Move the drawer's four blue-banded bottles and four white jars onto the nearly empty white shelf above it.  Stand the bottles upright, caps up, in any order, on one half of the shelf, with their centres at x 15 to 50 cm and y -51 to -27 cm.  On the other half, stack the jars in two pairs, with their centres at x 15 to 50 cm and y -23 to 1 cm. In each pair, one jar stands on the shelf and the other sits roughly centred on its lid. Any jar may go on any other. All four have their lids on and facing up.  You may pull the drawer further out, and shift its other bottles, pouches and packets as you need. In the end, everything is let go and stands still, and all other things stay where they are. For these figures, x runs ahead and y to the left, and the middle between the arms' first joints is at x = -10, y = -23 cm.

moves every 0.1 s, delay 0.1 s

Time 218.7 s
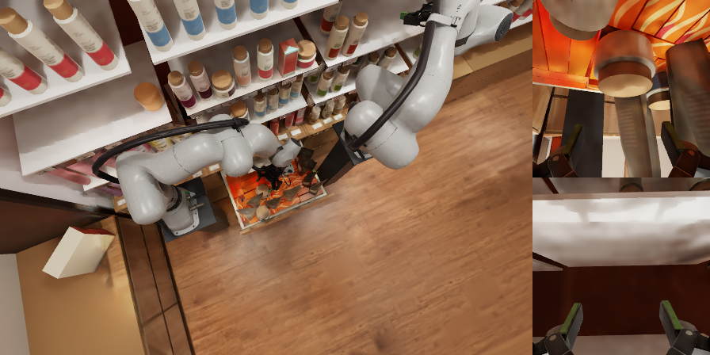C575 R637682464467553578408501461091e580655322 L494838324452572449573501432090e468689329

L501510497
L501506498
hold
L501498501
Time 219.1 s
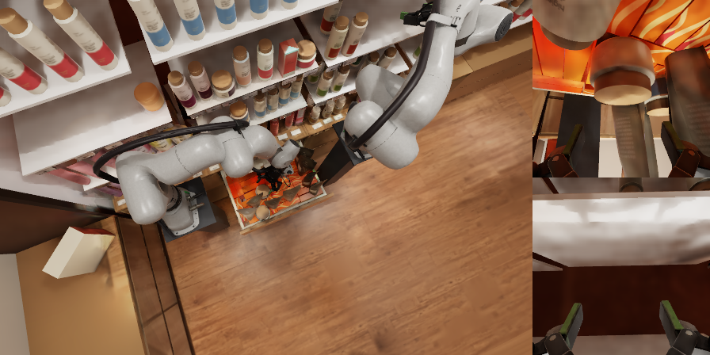C575 R637682464467553578408501461091e580655322 L494842323453571448574501433090e468692329

L500497501
L499497500
L498497500
L498497500
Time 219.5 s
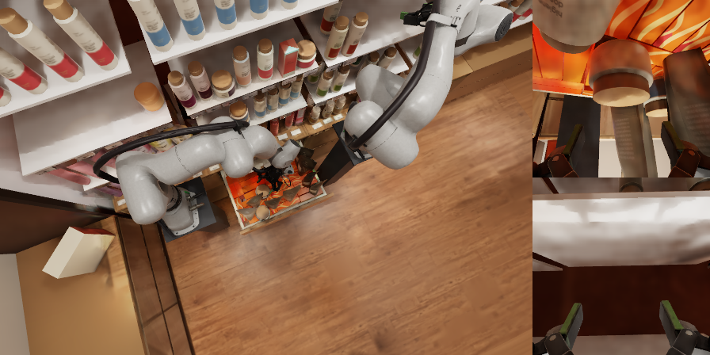C575 R637682464467553578408501461091e580655322 L494842323453572448574500433090e468692329

L498497500
L498497500
L498497500
L498497500
L497506498
L496514497
L495515496
L495520495
L496523496
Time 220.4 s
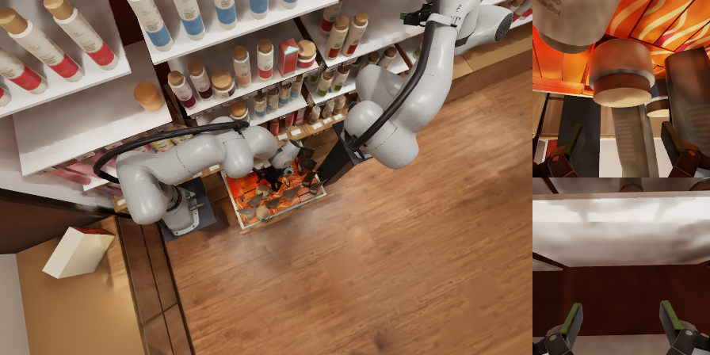C575 R637682464467553578408501461091e580655322 L493843322453571448574500433090e468693329

L499524496
L501522497
L503521498
L503520499
